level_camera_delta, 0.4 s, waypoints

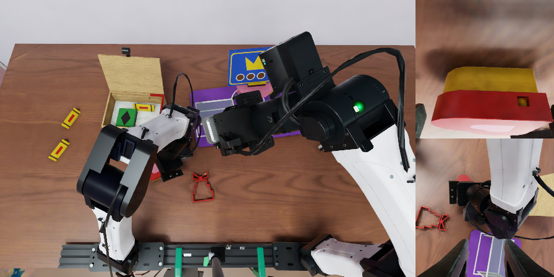R 29 440 180, -67 73 10, -29 -39 88, 28. L -153 761 189, -46 86 -23, 48 2 -88, 94. Camera 793, 1 94 35, 100 -1 0

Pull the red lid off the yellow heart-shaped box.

R500500500500500500501 L498502501499502499501
